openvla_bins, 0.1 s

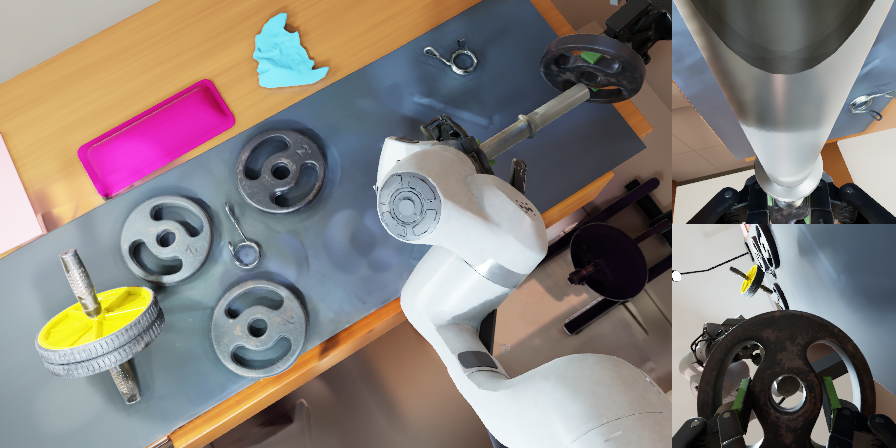R 381 -230 962, -79 60 10, 40 39 83, 64. L 207 -98 935, 39 -23 89, -53 -84 2, 28. Camera 1005, 0 -26 -97

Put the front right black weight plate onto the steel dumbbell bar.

125 130 127 127 127 127 70 128 127 128 128 128 128 0
